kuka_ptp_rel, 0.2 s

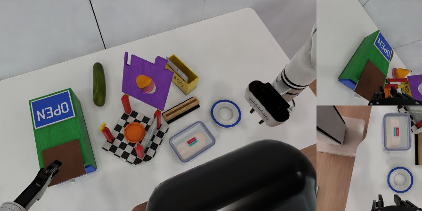R joints 34 55 -135 -112 -102 -73 131, 238 -300 134, 0 0 -100, 98 18 0, 33. L joints 24 -70 109 117 97 27 -211, 288 253 164, 61 -43 -66, 32 -63 70, 23. Camera 99 56 767, 38 -15 -91, -36 -93 0

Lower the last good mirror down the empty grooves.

R: GRIP(34.2)
L: PTP_REL {A1 6.32, A2 -4.56, A3 -0.91, A4 -1.89, A5 -13.31, A6 -1.33, A7 16.78}
L: GRIP(21.7)
